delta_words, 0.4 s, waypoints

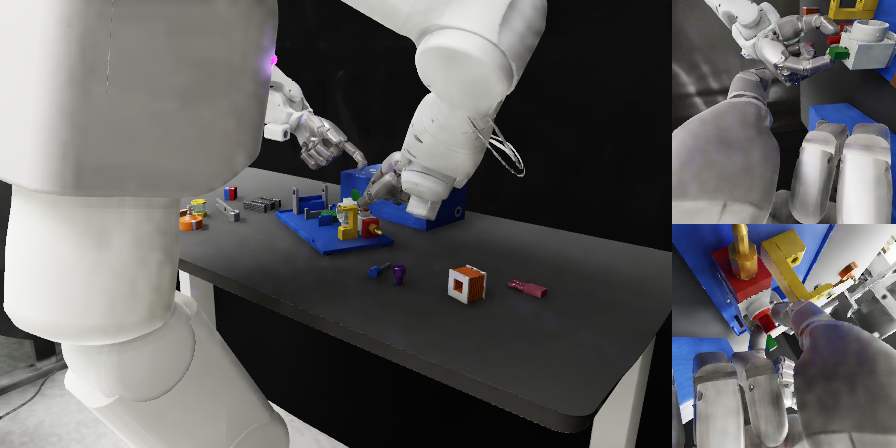R 51 282 1020, -59 76 27, -37 5 -93, 17, tips -39 -86 193, -36 -108 192, -19 -80 97, 0 -82 92, 20 -87 81. L 16 208 1138, 26 24 -94, 59 73 35, 70, tips -52 62 200, -51 143 200, -17 78 100, 1 80 93, 21 82 84. Camera 347, 0 30 95, 100 0 0

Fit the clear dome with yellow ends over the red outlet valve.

R right 14 up 42 near 7 tipaway 0 open 2t500499500i500501500m500500500 L right 1 up 2 near 1 tipaway 3 cw 1 tipleft 1 open 2t500500500i500499500r500500500
